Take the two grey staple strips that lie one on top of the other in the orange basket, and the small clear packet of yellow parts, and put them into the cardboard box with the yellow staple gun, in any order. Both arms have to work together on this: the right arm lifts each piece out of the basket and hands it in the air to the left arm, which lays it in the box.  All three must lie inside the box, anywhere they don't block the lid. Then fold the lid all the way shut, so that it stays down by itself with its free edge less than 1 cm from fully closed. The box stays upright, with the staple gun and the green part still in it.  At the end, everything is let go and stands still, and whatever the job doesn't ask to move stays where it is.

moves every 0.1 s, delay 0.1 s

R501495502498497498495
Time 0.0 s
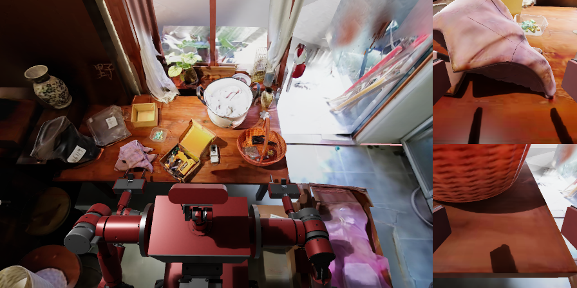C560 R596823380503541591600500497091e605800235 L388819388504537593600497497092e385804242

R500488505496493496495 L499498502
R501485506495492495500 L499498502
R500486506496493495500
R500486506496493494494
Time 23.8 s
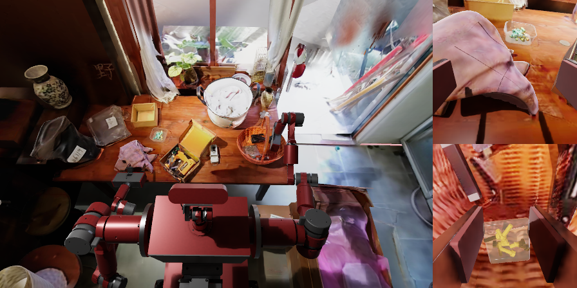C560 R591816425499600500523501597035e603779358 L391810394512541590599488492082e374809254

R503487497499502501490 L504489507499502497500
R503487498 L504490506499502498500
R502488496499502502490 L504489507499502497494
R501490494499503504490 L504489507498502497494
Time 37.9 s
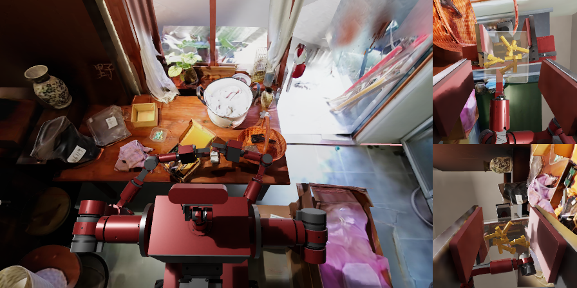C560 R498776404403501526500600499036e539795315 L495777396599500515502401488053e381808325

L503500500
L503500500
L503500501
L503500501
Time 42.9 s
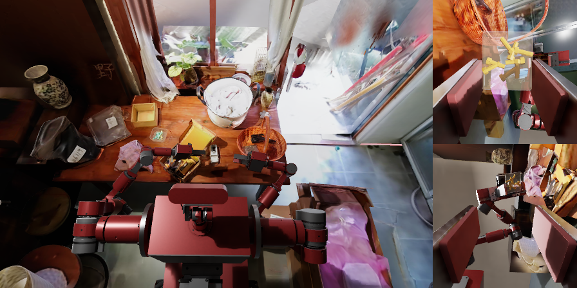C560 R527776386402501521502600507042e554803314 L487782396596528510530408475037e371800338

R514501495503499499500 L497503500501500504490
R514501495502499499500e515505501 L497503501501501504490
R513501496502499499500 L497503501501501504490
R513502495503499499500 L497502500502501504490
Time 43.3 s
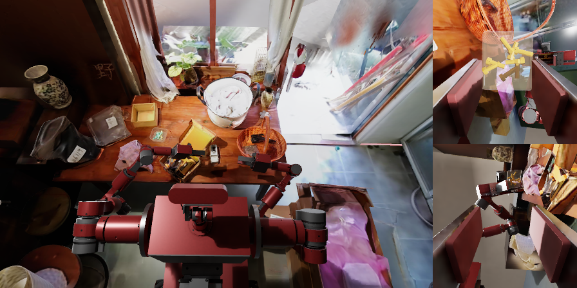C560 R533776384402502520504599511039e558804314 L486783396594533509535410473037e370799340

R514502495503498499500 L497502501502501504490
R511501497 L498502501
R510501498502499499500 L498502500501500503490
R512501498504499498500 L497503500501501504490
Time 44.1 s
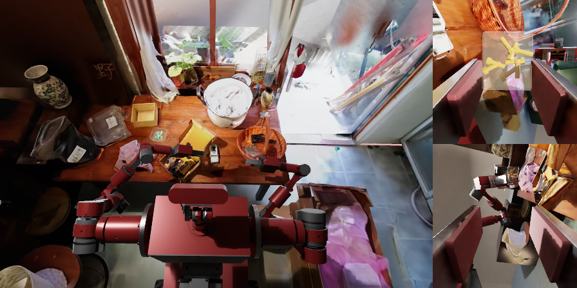C560 R543778381401504516507598520039e568806316 L483786397590542509543415469036e368795344

R514502498504499499500 L497503500501501504490
R511501499503499499500 L498501501501500503490
R511501499503499499493 L498501501501500503490
R513501499504499498493 L497502501501501504490
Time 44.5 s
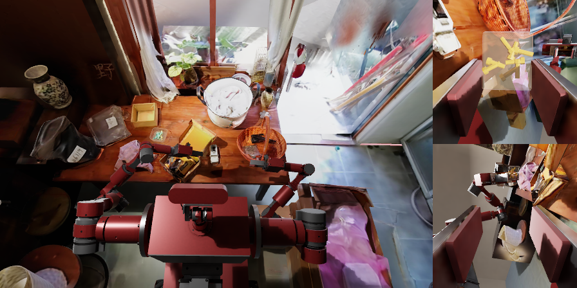C560 R549778380401505514509596526034e573806318 L482787397588547509547418467036e367794347

R514502500505498498500 L496503500501501504490
R514502500505498498500 L496503500502501504490
R515502499504498498500 L497503501502501504490
R515502499504498498500 L497502501501501504490
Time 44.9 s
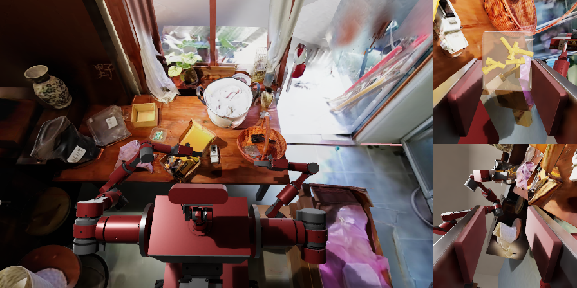C560 R554779379401507512511594532032e578806320 L481788397585552509551422464036e367792348

R514501500505498498500 L497503500501501504490
R509501500503499499500 L498502500
R509501501503499499500 L498502501501500503490
R512502502505498498500 L497503501502500504490
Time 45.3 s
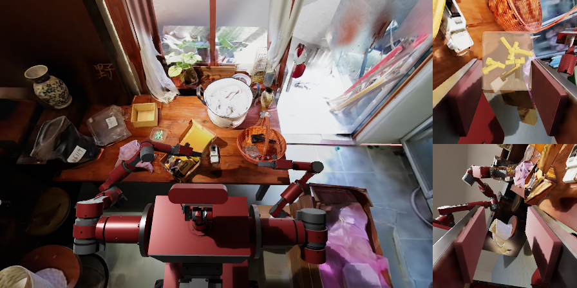C560 R559780379401509510512592537032e583806321 L480789397583555508554425462036e366790350

R515502503505497498500 L496503501502501505490
R515501503505497498500 L496504500502501505490
R514501503505498497500 L496503501502501505490
R513502502505498497500 L496503501501501505490
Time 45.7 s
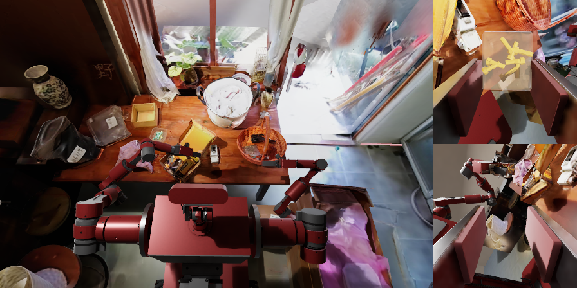C560 R565780380401511507513589545032e589805324 L478791397579561509559430460036e366788353

R512502504505497498494e520497504 L496503501501501505490
R512502506505496497494e521496505 L496504501502501505490
R513502507506496497500 L495505501502501506490
R513502507506497497500 L495505501502501506490
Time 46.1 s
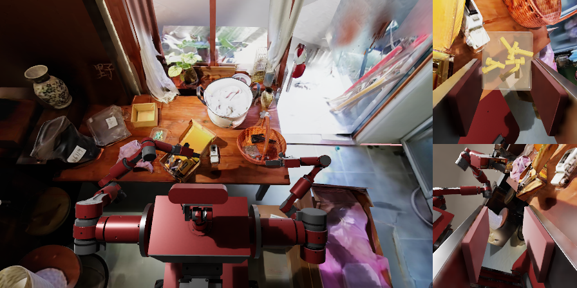C560 R570781382401515503514584552027e597803326 L477792398574566510563436457036e366786355

R512502507505497497500 L496504501502501505490
R511502508505496497500 L496505501502502506490
R511502509506496497500 L495506501502502506490
R511502509506496497500 L495505501502501506490e507500503
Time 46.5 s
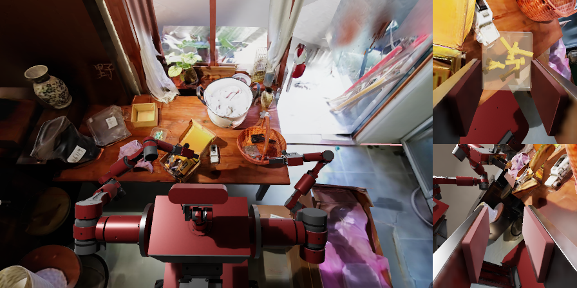C560 R575782385402519499515578560027e603800330 L475795398568572510568442454036e367783358

R511502510505496497500 L495505501502501506490e509501502
R509502509504496497500 L497504501502501505490
R509502508505496497495e518491506 L496505501502501505490
R510502509506496497495e520490506 L495506501502501506490
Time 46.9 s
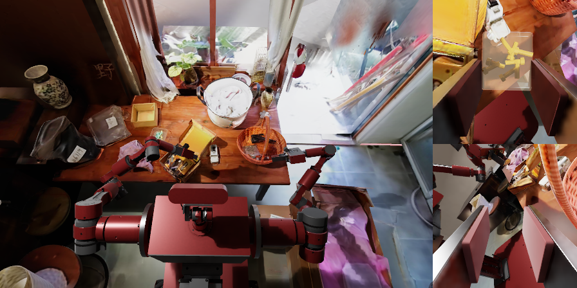C560 R579784389403525494514572568024e610796335 L472797399561578512572451451036e369783359

R512502510506496497500 L495506501502501506490
R511502510506496496500 L496506501503502506490e512503500
R509501508505497497500 L496505501502502505490e514506498
R508502509505496497500 L497506501501501506490
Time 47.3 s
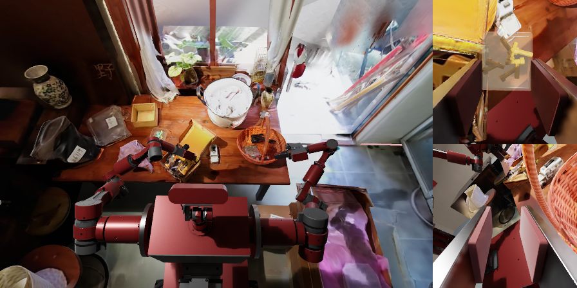C560 R583784392405529491513566574022e616792338 L471800399555582513574458448036e371782361

R508504510506495497500 L495507502502501507490
R509503511506495497500 L495507501503501507490
R509503511506495496500 L495508501503501507490e512506498
R505502507503497497500 L497504501501501504490e514509495
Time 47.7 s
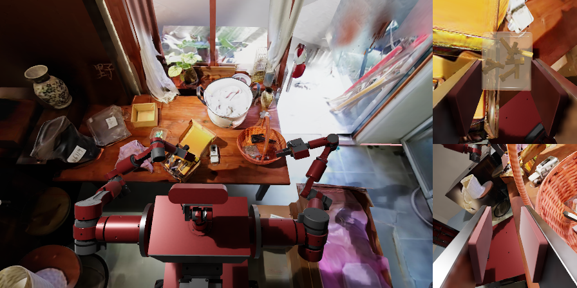C560 R586786396407534487510558581022e620787342 L468803400547587515577468445036e374782361

R504503507504497498495 L497505500501501504490
R504505510506495497495 L495508501502502507490
R505505512507494496500 L494509501503502508490
R505504510506495497500 L495507502503501506490e514508495
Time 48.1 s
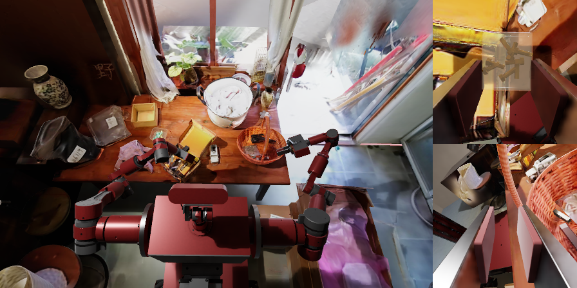C560 R588788400410540483507551586018e623782346 L466806400540590517579476443036e378783361

R503505510505495497500 L495508502502501506490e518511493
R501506512506494497500 L496509500502501507490
R501506513507493496500 L495509501503502508490
R501506510506494497500 L495507501502502506490
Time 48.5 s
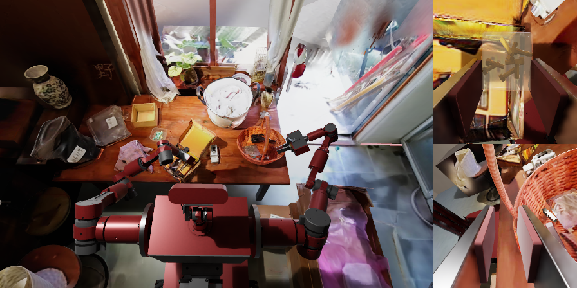C560 R589790404413546479501543590018e625777350 L464809401531593520579486441036e383785360

R499506509505495497500 L496507501501501505490e515511491
R497507510505494497500 L497508501501501505490e519514488
R497507512506494497500 L499509500501501504490
R497507511506494497500 L497507501502501504490
